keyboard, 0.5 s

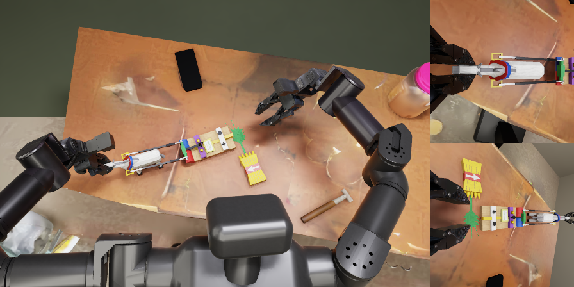R 174 1152 490, -61 77 -21, -33 0 95, 39. L -359 1181 320, 25 96 8, 32 0 -95, 15. Camera 1315, 1 95 32, 100 -1 0

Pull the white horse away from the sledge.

L> a11 f1 s4 x15
